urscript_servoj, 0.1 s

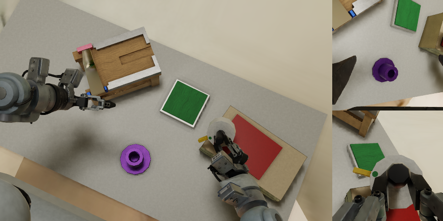R joints -82 29 6 101 3 10 -8, 398 -225 217, 66 55 -52, 75 -42 51, 24. L joints 77 -52 -16 -126 -108 40 -56, 338 104 264, 36 -44 -83, 14 -85 51, 101. Camera 140 -180 1380, 22 10 -97, 41 -91 0
servoj([-1.4341, 0.4984, 0.1006, 1.7633, 0.0485, 0.1824, -0.1357]) # right
rq_move(195) # right
servoj([1.3465, -0.9075, -0.2711, -2.2004, -1.8806, 0.7044, -0.9690]) # left
rq_move(0) # left

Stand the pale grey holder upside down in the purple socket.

servoj([-1.4456, 0.5742, 0.0507, 1.7076, -0.2278, 0.3587, 0.0322]) # right
rq_move(255) # right
servoj([0.9070, -0.8786, -0.1149, -1.9437, -2.6298, 0.6321, -1.3595]) # left
